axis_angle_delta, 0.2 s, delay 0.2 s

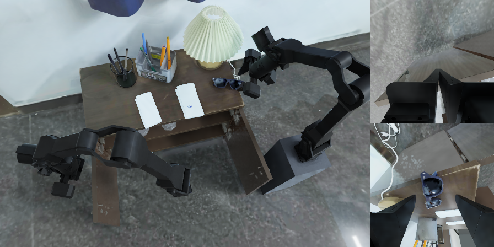R 315 -84 50, 20 43 -88, -92 39 -2, 66. L 131 556 6, 1 4 -100, 91 -41 -1, 0. Camera -165 266 900, 39 -11 -91, -26 -97 1

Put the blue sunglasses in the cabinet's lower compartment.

right position: 0.4 0.0 0.0; rotation: 0.33 0.18 -0.93 2.2; gripper: 6.5
left position: 0.0 0.0 0.0; rotation: 0.95 -0.30 0.01 0.1
